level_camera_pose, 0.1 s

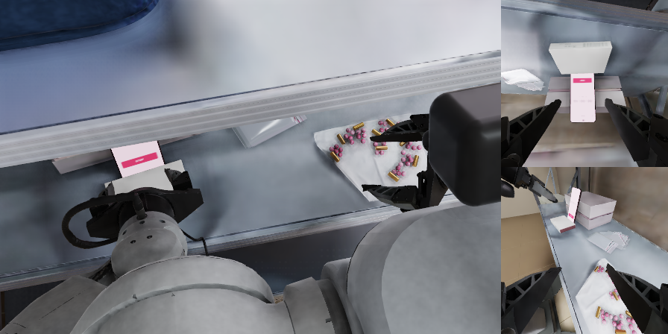R 180 842 368, -79 57 24, 29 0 96, 82. L -154 821 330, -22 65 72, -96 1 -30, 81. Camera 947, 0 92 39, 100 0 0
R545710342421557524529500596082 L461705333478565572404501470081

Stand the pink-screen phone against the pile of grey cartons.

L462705331478565572404501470082
